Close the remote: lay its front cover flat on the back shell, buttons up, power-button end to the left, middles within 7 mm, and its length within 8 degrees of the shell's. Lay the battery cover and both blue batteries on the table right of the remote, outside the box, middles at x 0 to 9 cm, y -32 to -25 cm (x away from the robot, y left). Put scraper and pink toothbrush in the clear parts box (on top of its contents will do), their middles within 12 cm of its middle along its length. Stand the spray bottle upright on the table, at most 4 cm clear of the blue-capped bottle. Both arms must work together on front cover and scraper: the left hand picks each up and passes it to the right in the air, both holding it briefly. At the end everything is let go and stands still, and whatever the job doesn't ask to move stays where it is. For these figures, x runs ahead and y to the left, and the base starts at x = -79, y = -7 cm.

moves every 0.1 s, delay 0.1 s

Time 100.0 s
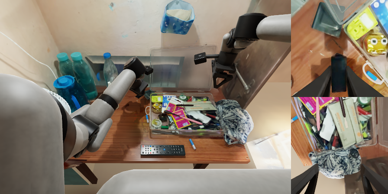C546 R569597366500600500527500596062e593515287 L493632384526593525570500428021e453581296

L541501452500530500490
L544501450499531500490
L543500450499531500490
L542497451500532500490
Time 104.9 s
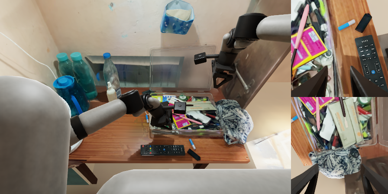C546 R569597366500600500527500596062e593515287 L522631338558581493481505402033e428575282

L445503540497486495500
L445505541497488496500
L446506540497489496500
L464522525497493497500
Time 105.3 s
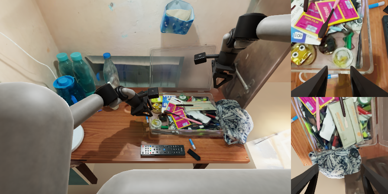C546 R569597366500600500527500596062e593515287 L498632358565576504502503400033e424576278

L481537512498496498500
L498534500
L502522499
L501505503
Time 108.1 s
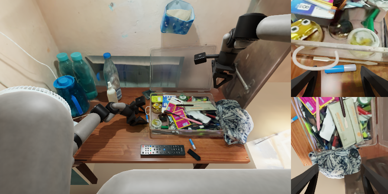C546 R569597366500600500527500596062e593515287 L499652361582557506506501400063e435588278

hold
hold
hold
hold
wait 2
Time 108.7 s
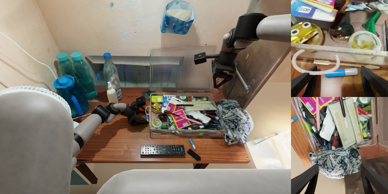C546 R569597366500600500527500596062e593515287 L500652362582557506507501400063e436589278

hold
hold
hold
L500499499500500500460
L500499500500500500460
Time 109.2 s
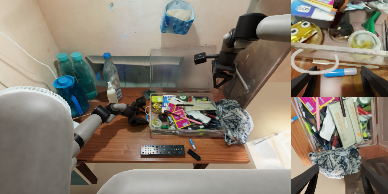C546 R569597366500600500527500596062e593515287 L500653361582557506507501400057e436589278

L500499500500500500460
L500499500500500500460
L500499500500500500460
L500499500500500500460
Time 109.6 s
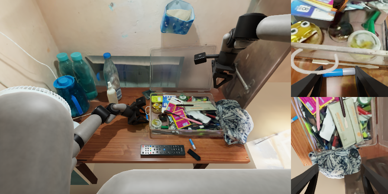C546 R569597366500600500527500596062e593515287 L500653361582557506507501400046e436589277

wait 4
L495495500499500503490
L490491500499500506490
L486485499500501511490
L485480501500501514490
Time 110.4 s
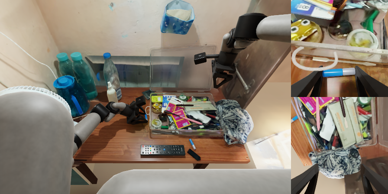C546 R569597366500600500527500596062e593515287 L498651360579561505507499400046e433587277

L488468504501500518490
L489461505501500521490
L505458500501500516490
L516460496501500510490
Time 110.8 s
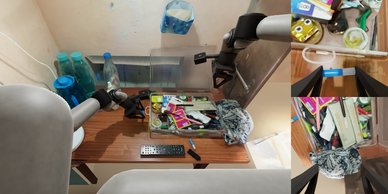C546 R569597366500600500527500596062e593515287 L495637360561579504507499400046e426578280

L538478485501500505490
L552493479
L562499475
L565495476500500500490
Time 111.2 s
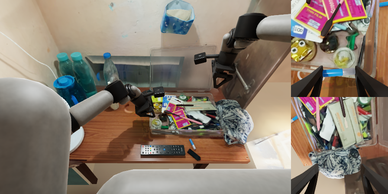C546 R569597366500600500527500596062e593515287 L512633352556583503508499400046e430577283

L563496476
L563495475501499501490
L560493472501498502490
L559494467500498503490
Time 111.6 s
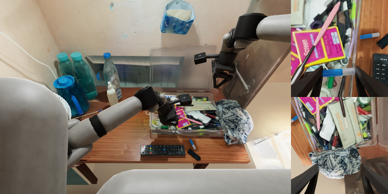C546 R569597366500600500527500596062e593515287 L532633342554584503510498401046e441582286

L554496461499497505490
L550499457498496506490
L539517462498496506490
L531533469499497505490
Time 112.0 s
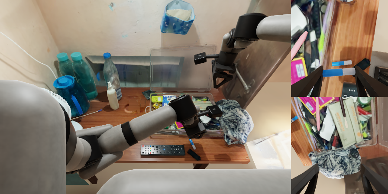C546 R569597366500600500527500596062e593515287 L555634325546588504515496401046e459589287

L515539483499498503490
L506536492
L502523500
L500514502
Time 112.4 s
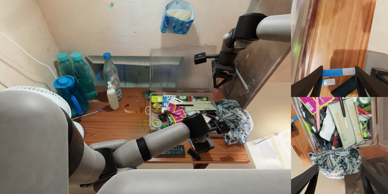C546 R569597366500600500527500596062e593515287 L558648319544590502517494402046e465594282

L501509503e501498502
L500509503e501498502
L500504502
L500499504
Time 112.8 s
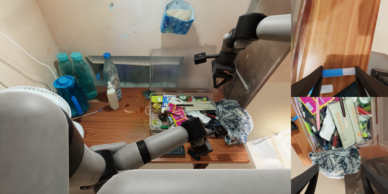C546 R569597366500600500527500596062e593515287 L558653319544590502517494402046e466595281

L500499503
L500499503
L500499504
L500499503
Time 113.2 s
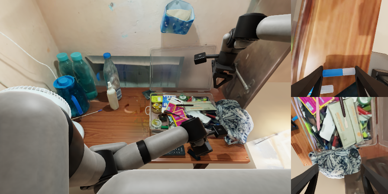C546 R569597366500600500527500596062e593515287 L558653319544590502517494402046e466595281

L500499502
hold
hold
hold
L500499500500500500514
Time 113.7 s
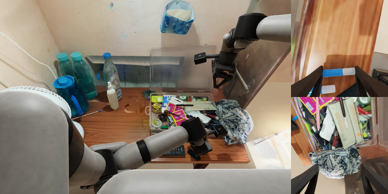C546 R569597366500600500527500596062e593515287 L558653320544590503518495402046e466595282

L500499500500500500514
L500499500500500500513
hold
hold
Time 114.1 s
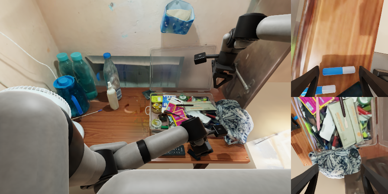C546 R569597366500600500527500596062e593515287 L558653320544590503518495402058e466595282

hold
hold
L500491500
L500482500
L501471499
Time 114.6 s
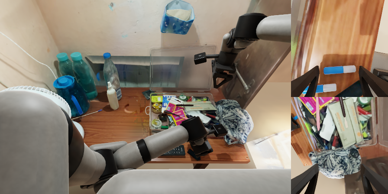C546 R569597366500600500527500596062e593515287 L558650321543590505518496402058e466594283

L501468497
L501473496
L501480496
L502489494
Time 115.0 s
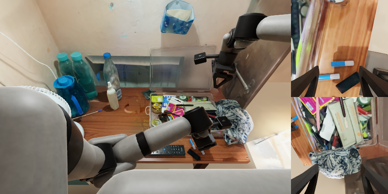C546 R569597366500600500527500596062e593515287 L557640322543590506519497402058e465592285

L502495494
L501499494
L501500494
L501500494
L501500494
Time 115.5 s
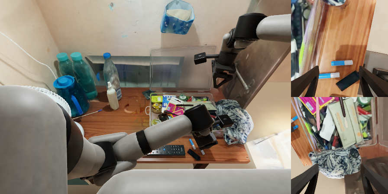C546 R569597366500600500527500596062e593515287 L558639322543590505518497402058e465592286

L501499496
L500499498
hold
hold
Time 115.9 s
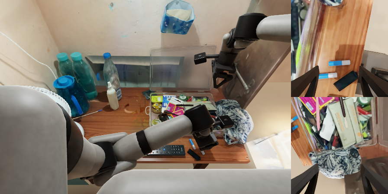C546 R569597366500600500527500596062e593515287 L558638321543590504518496402058e465592286

hold
hold
hold
hold
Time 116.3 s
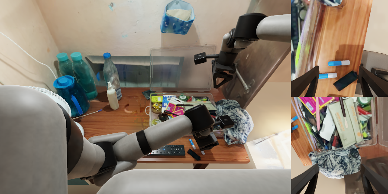C546 R569597366500600500527500596062e593515287 L558638320544590504518496402058e465592286

hold
hold
hold
hold
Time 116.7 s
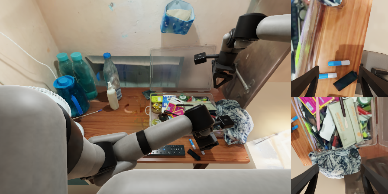C546 R569597366500600500527500596062e593515287 L558638320544590504518496402058e465592286

hold
hold
hold
hold
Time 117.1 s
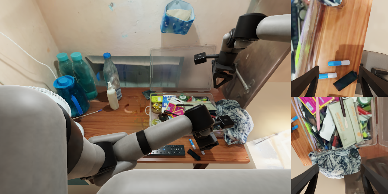C546 R569597366500600500527500596062e593515287 L558638320544590504518496402058e465592286

done
